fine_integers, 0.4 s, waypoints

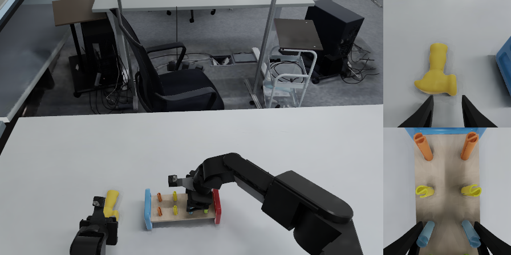R 498 -53 86, 1 40 -92, 100 1 1, 60. L 451 197 78, 77 -4 -63, -8 -100 -4, 33. Camera 38 -31 910, 69 -4 -73, -5 -100 1
49801,-5323,8564,-19908,-20106,-4200,6031,45084,19725,7806,-28320,1497,-13433,3331

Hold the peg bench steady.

49225,-4195,8333,-19598,-20091,-4183,2515,40039,14744,6411,-27484,758,-15608,3410
